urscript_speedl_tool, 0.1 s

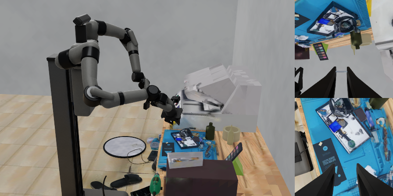R 149 721 1590, 29 85 44, 91 -11 -39, 32. L 97 718 1818, 71 57 -41, 55 -10 83, 16. Camera 889, 0 34 94, 100 0 0

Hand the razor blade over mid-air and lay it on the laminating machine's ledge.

speedl(in_tool([-0.096, 0.144, 0.040, -0.63, 0.15, 1.15]), a=5) # right
rq_move(161) # right
speedl(in_tool([0.002, 0.176, -0.022, -0.45, 0.07, -0.48]), a=5) # left
rq_move(255) # left
